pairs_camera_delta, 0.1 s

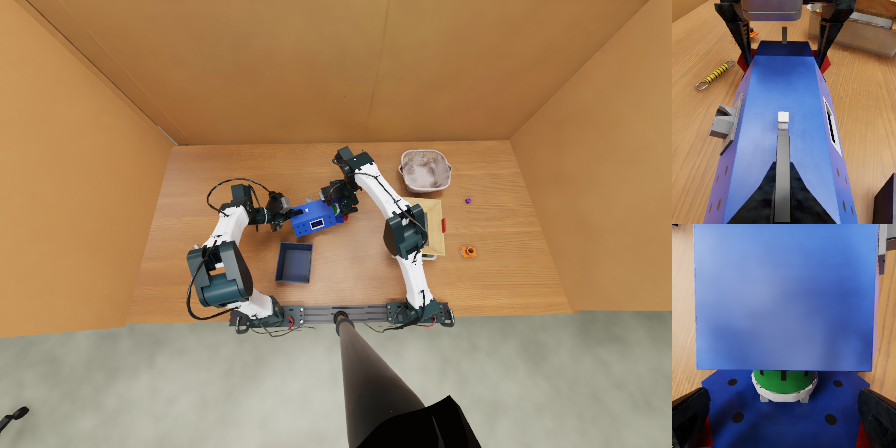R 9 -74 889, -33 46 82, -33 -87 35, 92. L -149 -39 830, 83 -9 55, 33 88 -34, 6. Camera 896, 0 -35 -94

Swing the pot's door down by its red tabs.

R: position x=+30 y=-5 z=+18 rotation rx=+0.5 ry=-1.0 rz=-0.2 grip=+1 | L: position x=+0 y=+0 z=+0 rotation rx=-0.1 ry=+0.0 rz=-0.1 grip=-6
